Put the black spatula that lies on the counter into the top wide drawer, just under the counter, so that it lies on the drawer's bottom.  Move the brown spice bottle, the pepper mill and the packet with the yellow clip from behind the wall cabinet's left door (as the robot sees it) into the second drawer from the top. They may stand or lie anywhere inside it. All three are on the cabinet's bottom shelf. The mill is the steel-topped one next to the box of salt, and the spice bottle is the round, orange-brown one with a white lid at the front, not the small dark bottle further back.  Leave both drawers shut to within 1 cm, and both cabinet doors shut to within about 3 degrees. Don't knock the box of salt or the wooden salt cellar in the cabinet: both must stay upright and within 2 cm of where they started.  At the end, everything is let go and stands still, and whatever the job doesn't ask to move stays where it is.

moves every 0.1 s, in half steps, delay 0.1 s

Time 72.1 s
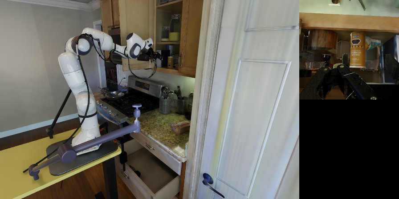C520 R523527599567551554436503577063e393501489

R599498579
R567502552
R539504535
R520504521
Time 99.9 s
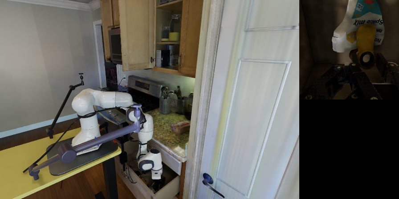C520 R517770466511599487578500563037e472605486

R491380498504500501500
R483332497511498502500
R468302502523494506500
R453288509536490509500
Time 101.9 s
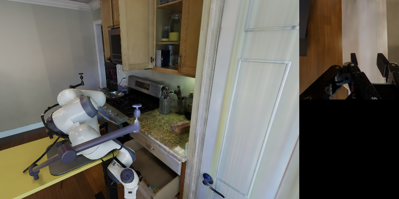C520 R475730444506583556573458555038e414575403

R518576531501490504500e560564517
R519548527499490504500e559534519
R523526526498492502500
R526514528498492500500
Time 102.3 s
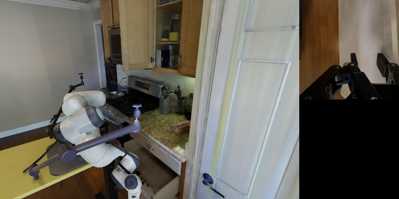C520 R478738448505582557573458554038e418585404

R543510543503494495500
R560508560506494491500
R587510581511496484500
R606510598515496481500
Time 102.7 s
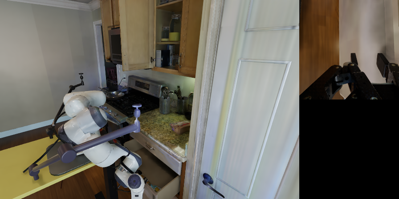C520 R483739451505581558571456555038e421588405

R626510612518496476500e548572529
R635510621519496474500e556580536
R640510626519496474500
R640510626519496474500
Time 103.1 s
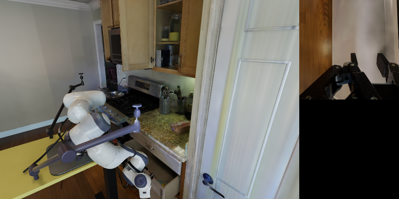C520 R501740465514574566565443551038e426598408

R631510619517498474500
R621512609516498477500e558576556
R602514594513498481500e562556557
R587516581508496486500
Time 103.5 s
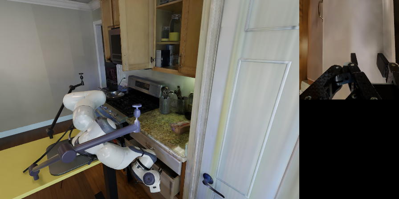C520 R517739479522567571559433545038e431607413

R565516563503496493500
R551514551499494496500
R529514535498494498500
R512512522498494498500
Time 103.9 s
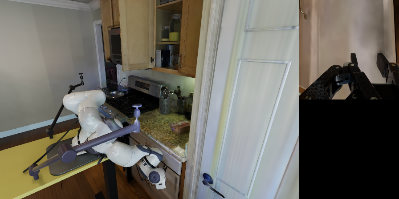C520 R527740487524564573557429542038e438611419

R503510516
R498508513
R496508513
R494508513
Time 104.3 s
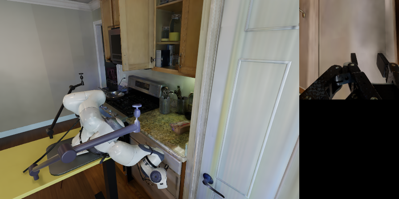C520 R529741487525564573556429543038e440611421

R494506513
R494506513
R496504511
R498502509
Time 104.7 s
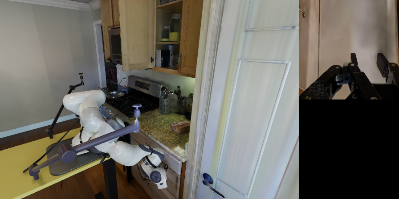C520 R528741488524564573555429544038e441611421

R497500505
R499500504
R499498504
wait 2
R500496502
R500496502
R500496502
R500496502
R500496502
R481482485490498502463
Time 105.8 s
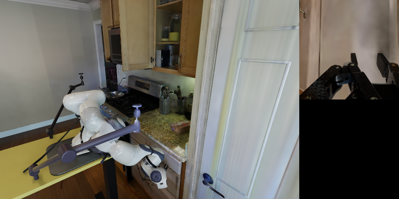C520 R528742489523564573555429544038e442610422

R461470469480498504463
R433438448463496507466
R404412425449494512476
R399376432440494518487e563246518
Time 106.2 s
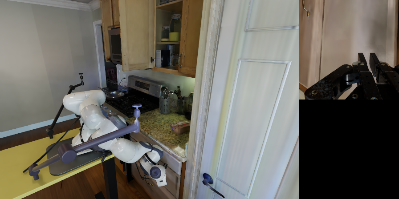C520 R526739488523570568554433551009e444603422

R403348443436494518500e576214565
R413330460434494519500
R421320468434494519500
R424316474434496517500
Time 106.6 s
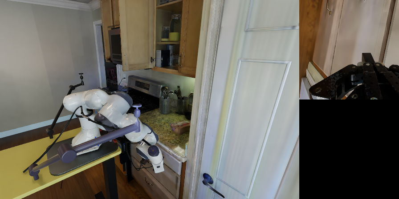C520 R517719485514588546554454571001e454568433

R426314474436496514500
R425314482441494509500
R425316492447492508500
R419320514456486506500
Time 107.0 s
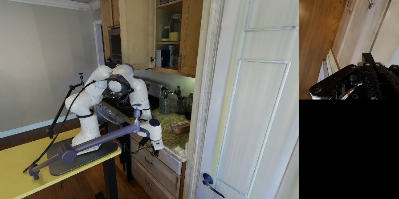C520 R511694489507598520549480584001e455535463

R416324530463482507500
R414332551474476505500
R413342566480470504500
R414352572486466503500
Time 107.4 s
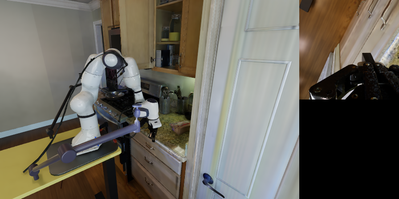C520 R505673501504600507538492592001e440515485

R418360569488464502500
R422366570490464502500
R425368574490462502500
R427370573492460500500
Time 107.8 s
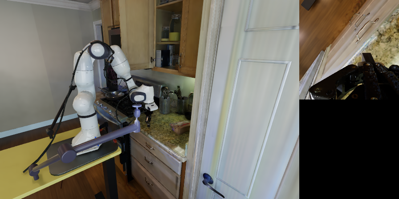C520 R496651520502600505518495598001e417505490

R430372573491460498500
R432372572493462495500
R434372572495464493500
R436370569498466490500e380502460
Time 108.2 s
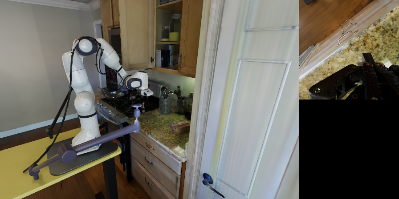C520 R483629541502600503493497600001e394501488

R435370565498468490500e391506454
R434370562500470488500
R436370559501472485500
R435370555502476481500
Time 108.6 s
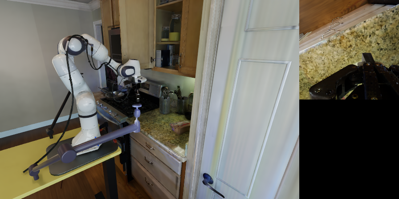C520 R472611556507600506476496597001e380502483

R433372554504478479500
R430374550506480477500
R430374548505484475500
R429374544507488472500
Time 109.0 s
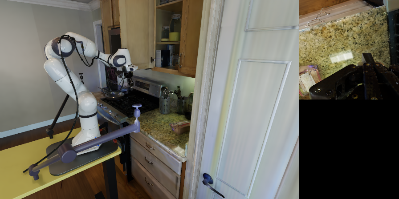C520 R456587572517597514458494591001e366506474

R431374542508492470500
R431376542510494469500
R433376542512494469500
R435376543512496469500
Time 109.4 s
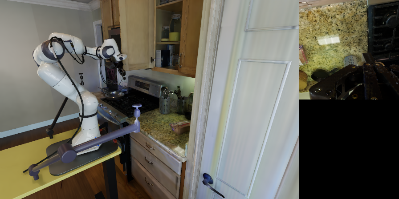C520 R440565584530592525447494585001e357511466

R438376547512496469500
R440376550510498468500
R443376554510498468500
R462374556512502465500
